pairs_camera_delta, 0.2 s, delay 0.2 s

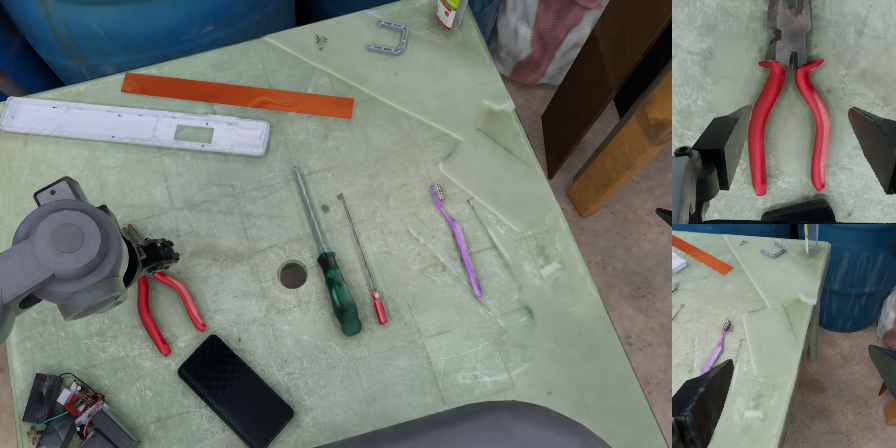R 403 -39 734, -47 -40 79, 81 -56 19, 88. L -260 71 875, -6 15 99, 86 -50 13, 64. Camera 916, 0 -35 -94

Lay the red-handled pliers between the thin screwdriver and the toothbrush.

L: position x=-7 y=+3 z=+13 rotation rx=-0.1 ry=-0.4 rz=-0.5 grip=+2
